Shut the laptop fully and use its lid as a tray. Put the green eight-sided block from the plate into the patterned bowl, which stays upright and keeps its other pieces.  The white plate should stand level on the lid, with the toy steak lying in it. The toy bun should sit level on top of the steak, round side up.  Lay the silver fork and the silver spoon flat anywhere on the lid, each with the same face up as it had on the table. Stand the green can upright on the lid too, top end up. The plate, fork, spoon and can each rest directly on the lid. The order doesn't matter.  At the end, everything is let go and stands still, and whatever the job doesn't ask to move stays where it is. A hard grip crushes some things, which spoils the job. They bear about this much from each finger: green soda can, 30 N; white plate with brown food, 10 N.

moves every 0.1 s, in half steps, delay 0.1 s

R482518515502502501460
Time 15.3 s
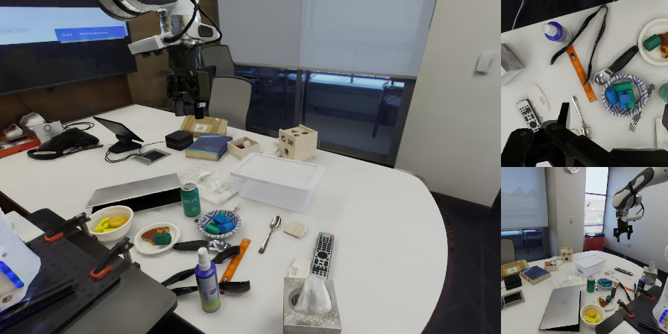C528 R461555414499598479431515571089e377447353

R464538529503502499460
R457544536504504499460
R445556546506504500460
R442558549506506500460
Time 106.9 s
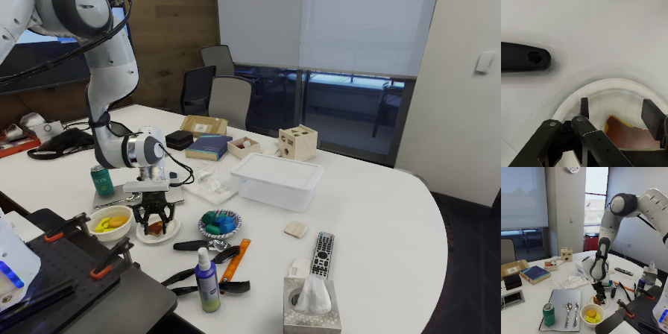C528 R416658431502589454400500495056e403492415

R507518511
R508496503
R506474500
R511456504508510507478
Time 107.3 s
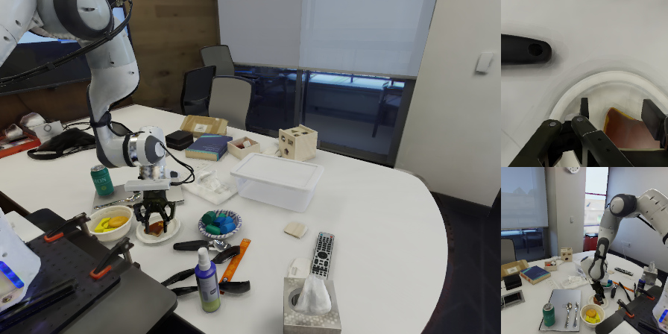C528 R416658432502588453400500495056e403492414

R514442507516520514478
R518448504525530520480
R525462503530536524490
R525478503533540525500
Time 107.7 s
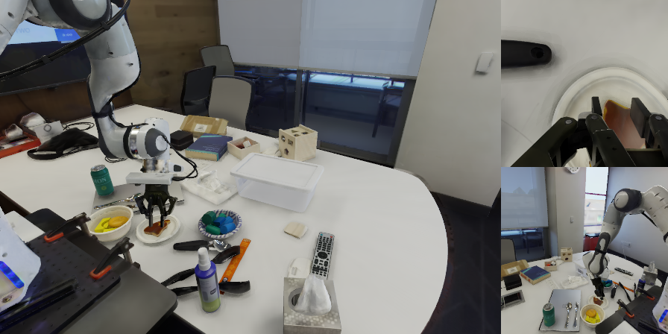C528 R417651434493591459400495505034e406487409

R521488506533540525500
R518492509535540526500
R516492514536540524500
R517490517536540524500
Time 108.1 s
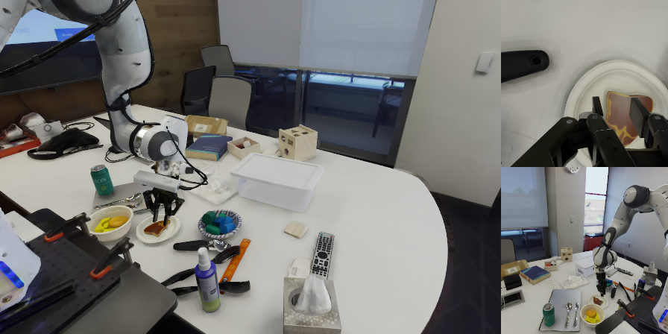C528 R420648434475594476405480523034e418484398

R519490518534540523500
R519492518534542523500
R520494520537542522500
R520498522537542522500
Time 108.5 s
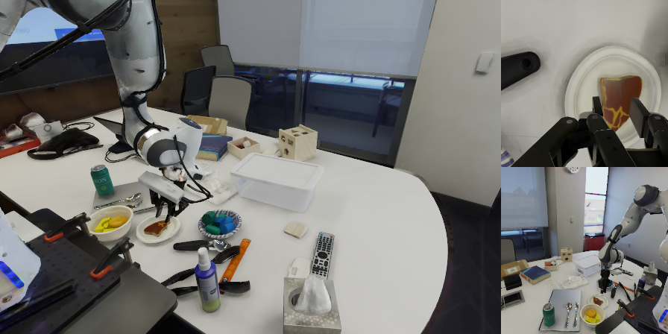C528 R422645436461592497414465537034e429484384

R521500525537544522500
R523502525536544524500
R524504528537544522500
R525514530537544522500
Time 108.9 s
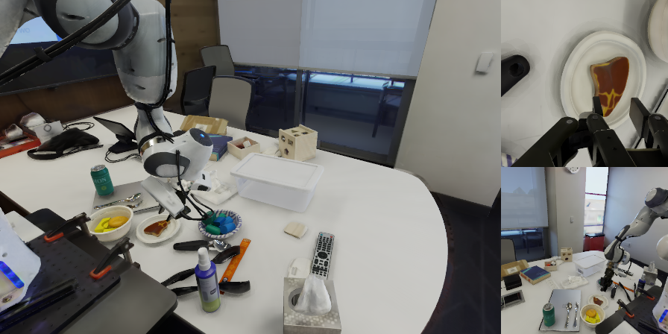C528 R424643437452586519428449547034e438489368

R527526531539546523500
R523542530532538518500
R521552531525530513500
R522556534521522508500
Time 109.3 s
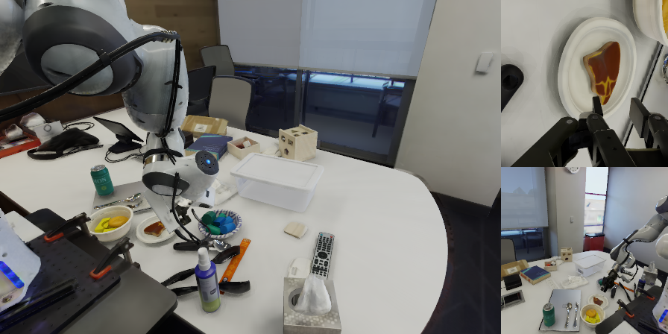C528 R426646437448576539443435551034e446499352

R523550536516518504500
R524542534512514502500
R524534528510512502500
R527532520509510499500
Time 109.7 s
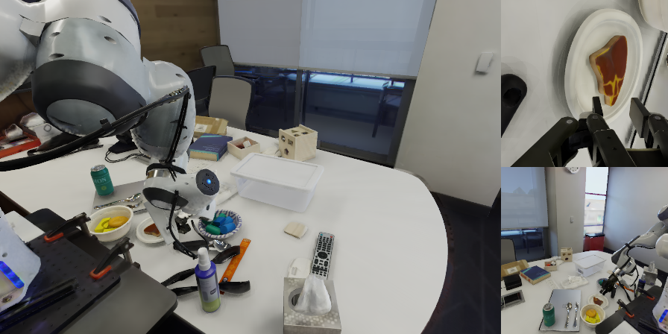C528 R425651439448572546449431551034e449509347

R526532516507508498500
R526534511505508498500
R524536509505508498500
R523532506503506497500
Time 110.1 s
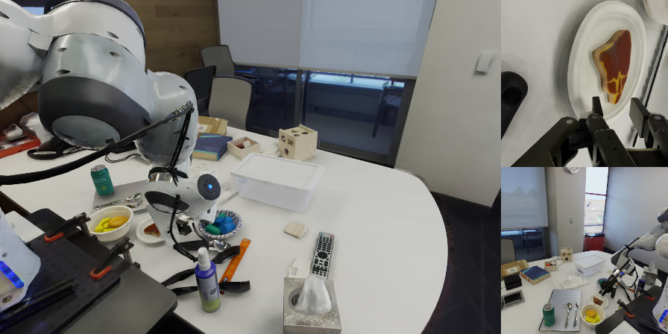C528 R426654441448571548450429550034e450512347

R523528506503506497500
R523522506503506497500
R523520506503506497500
R521518506503506497500
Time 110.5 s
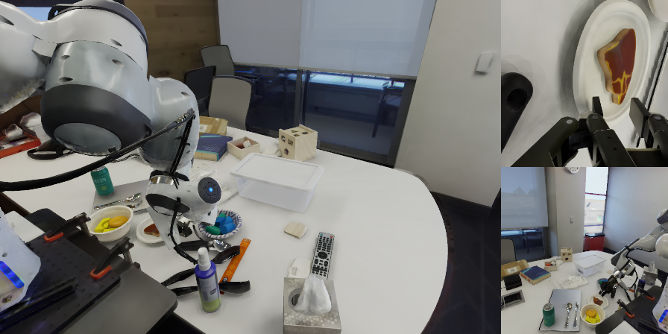C528 R426655441448570548451429550034e450514347

R521518506503506497500
R518516504503504497500
R512514502
R506508500
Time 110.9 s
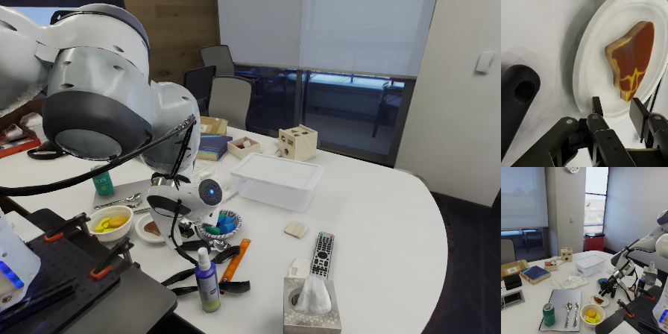C528 R428657441449570550451429550034e450516346

R502504501
hold
hold
hold
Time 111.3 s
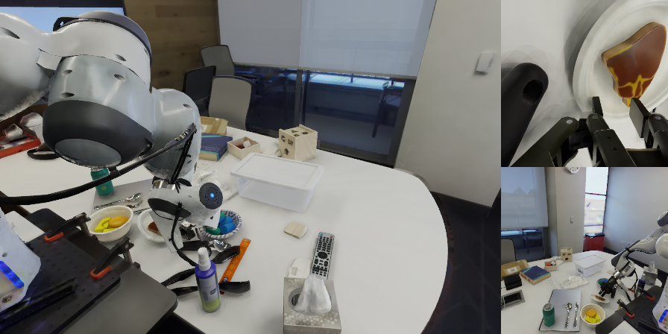C528 R429658441450570551451429550034e451517346

hold
hold
hold
hold
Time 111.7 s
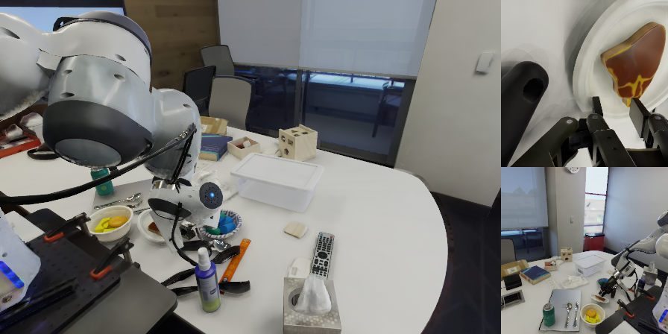C528 R429658441450570551450429550034e451517346

hold
hold
hold
hold
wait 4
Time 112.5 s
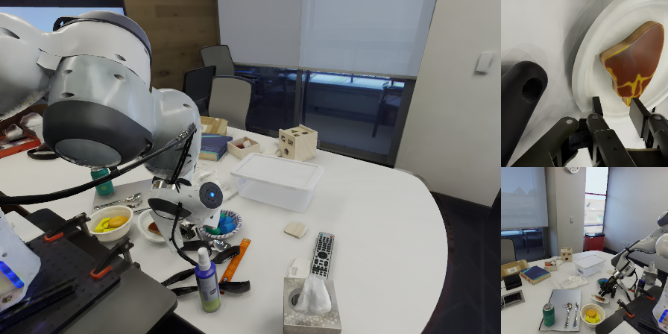C528 R429658442450570551451429550034e451517346

hold
hold
hold
hold
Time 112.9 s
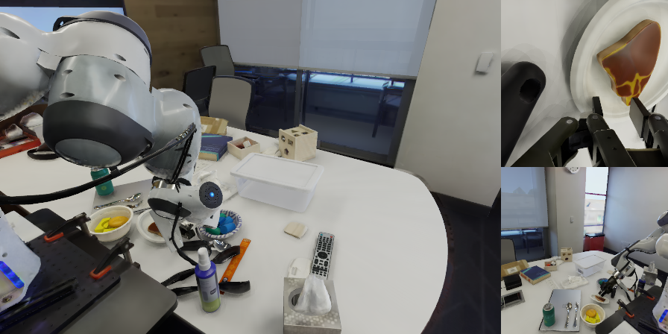C528 R428657442450570551451429550034e451517346

hold
hold
hold
hold
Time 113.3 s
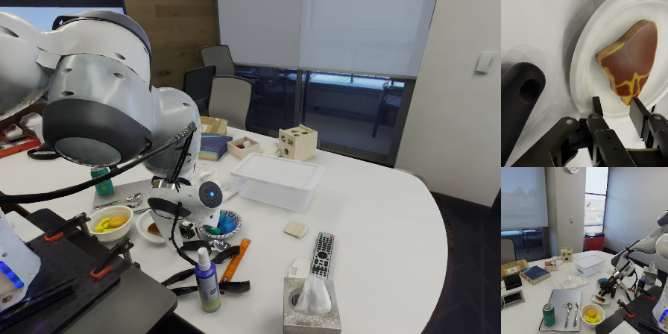C528 R428657441450570550451429550034e451517346

hold
hold
hold
R500494500
R500488500
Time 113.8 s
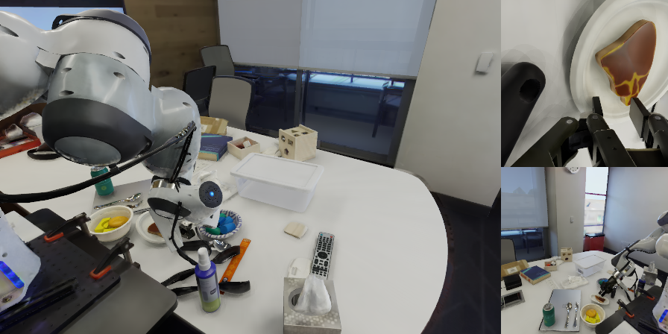C528 R428657441450570550451429550034e451517346

R500482500
R500478500
R500468500
R500460500
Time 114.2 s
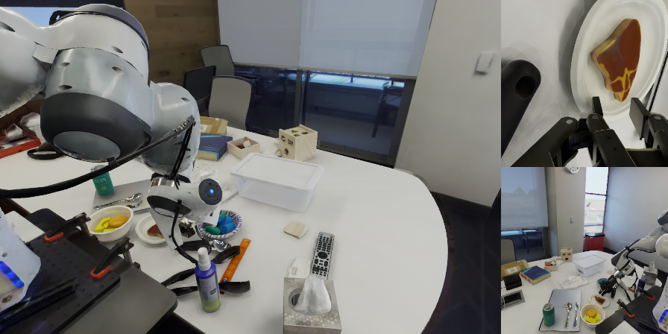C528 R428655442450571550450429550034e450515346

R501442498
R501426498
R499436496
R499454491
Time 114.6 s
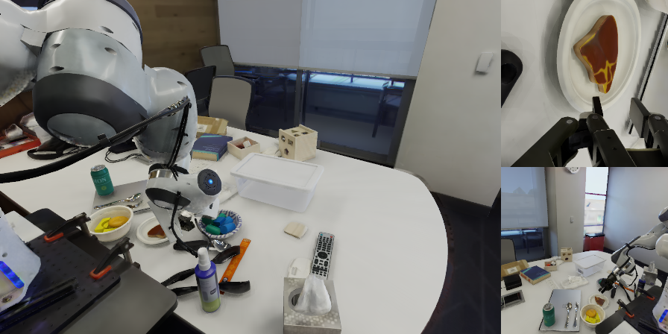C528 R429649443451572549449430550034e449510346

R497474490
R496486494
R495488496502502505500
R496490499502502505500
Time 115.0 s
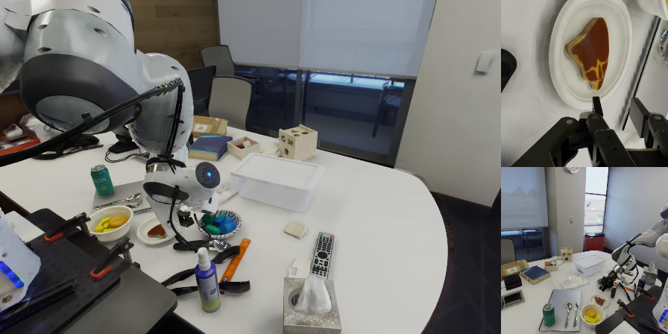C528 R429646441451572549449431551034e448506345

R499492502
R501494503
hold
hold
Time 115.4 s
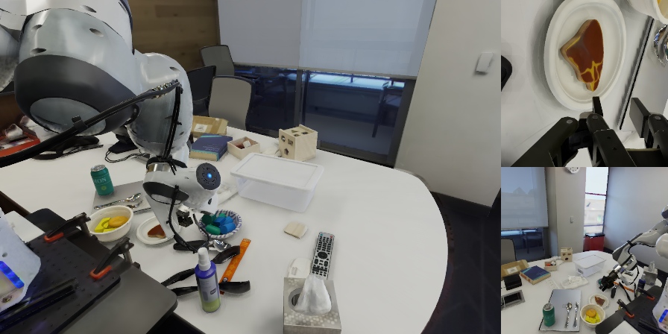C528 R428645441450571550451429551034e448506343

hold
hold
hold
R502502501491508495500
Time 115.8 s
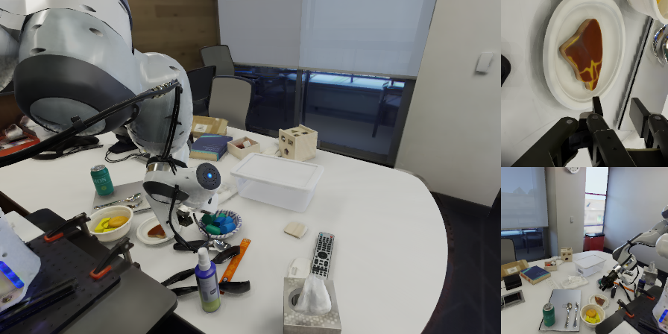C528 R428644441450571550451429550034e448505344

R500502500484516492500
R500500500473524486500
R496500501462530482500
R495498502456534480500
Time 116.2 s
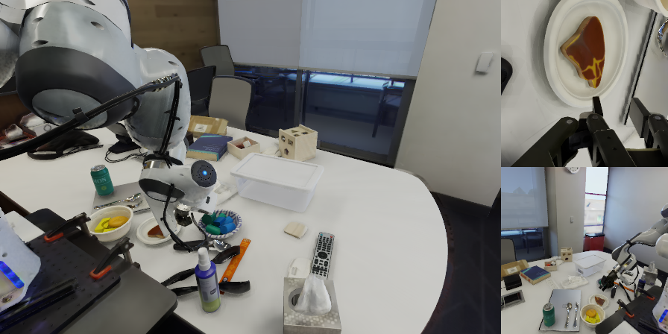C528 R429645442455574550453433558034e447503347

R496496499453536477500
R500496494453536477500
R506494489453536477500
R509494488454538475500
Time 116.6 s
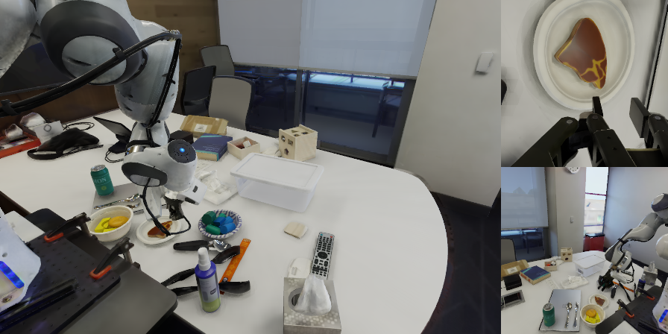C528 R427645443469586540460450577034e442494363

R512492490454538475500
R511490493456538473500
R512488496456538473500
R501492509461538473500
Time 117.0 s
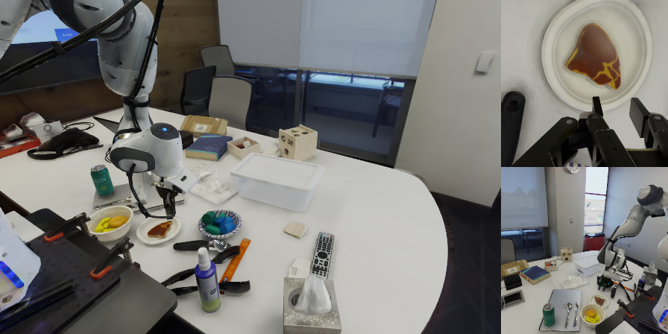C528 R426645441483596523471473592034e427484385

R488500521462536476500
R467516539471528481466
R451534548478522485466
R449546547485518488468
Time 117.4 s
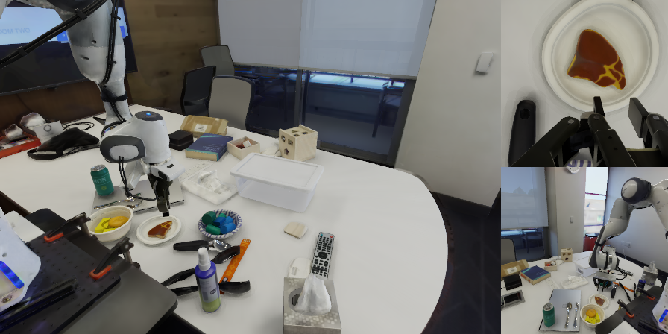C528 R422644444495600507484492598027e403479405

R465550532488512491478
R484562520491510495487
R500568513493508495500
R505568510493508495500
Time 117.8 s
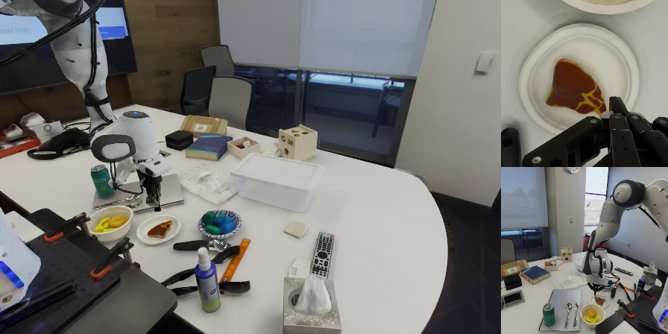C528 R414648449498600503488497599000e390482414

R505564510495506496500
R500558511496504494500
R501546509498504495500
R504540508498502495500
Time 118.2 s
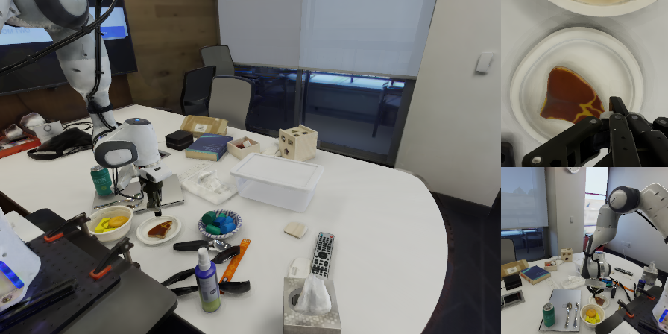C528 R413654450498600501490499600000e389487417

R509538505498502495500
R509540503498502495500
R509542503498502495500
R509544503498502495500
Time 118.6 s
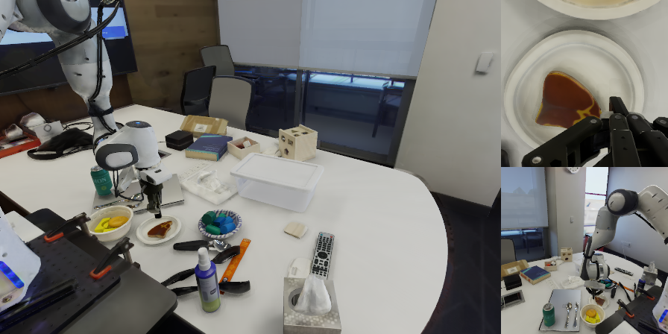C528 R412656451498600500491499600000e389490419

R509540503499502496500
R508534501500502494500
R508528501500502494500
R509524503500502494500
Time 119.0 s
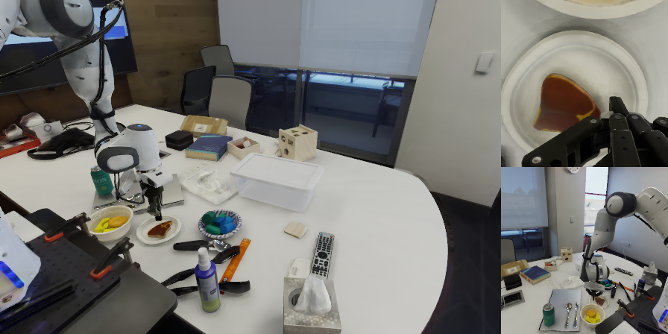C528 R412658450498600500491500600000e389492420

R509522503500502494500
R509520503500502494500
R508520501
R504516501
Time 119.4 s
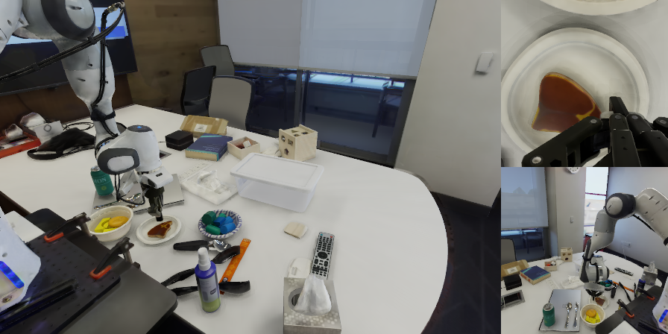C528 R413660451499600500491500600000e389493420

R501510503
hold
hold
R502494501
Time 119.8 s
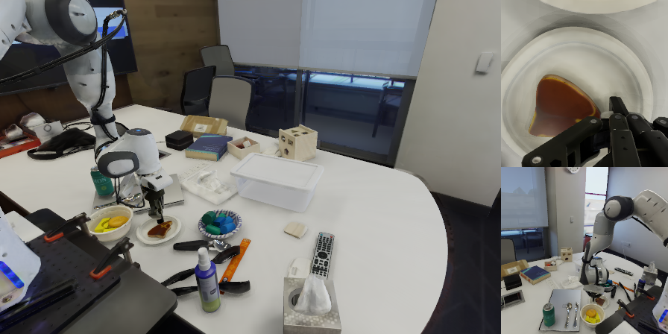C528 R413662451500600500492500600000e389496422

R503494497
R503494497
R501494496
R501494496
